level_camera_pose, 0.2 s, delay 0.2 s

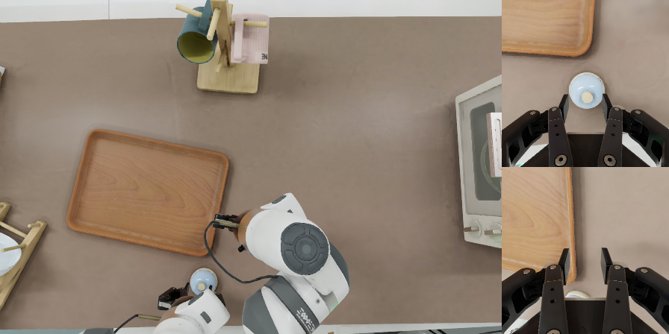R -43 794 -57, -34 94 5, 92 34 -20, 38. L -125 810 -214, 1 99 14, 99 1 -13, 50. Camera 881, -1 100 9, 100 1 0
R489698236466594505592534480038 L469703197501599514599501487050

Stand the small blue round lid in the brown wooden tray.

R489698236466594507592535481038 L469706196502599514599500487050
